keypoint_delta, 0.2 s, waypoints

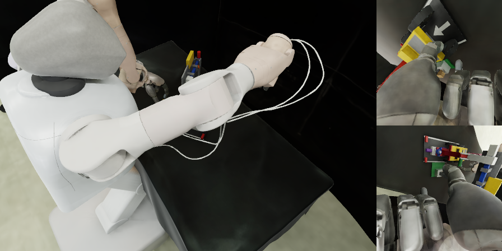R 203 679 696, -47 86 -19, -64 -48 -60, 57, tips -53 -64 202, -50 -132 201, -22 -78 97, -3 -80 91, 16 -85 80. L -137 874 828, 16 96 -23, 38 15 91, 44, tips -47 71 197, -46 126 198, -25 78 97, -3 80 93, 15 86 83. Camera 950, -1 79 61, 100 1 0

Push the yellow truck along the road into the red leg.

R500500499503503503497498497t500499500i501502500 L512500495497500493499500502m500500500
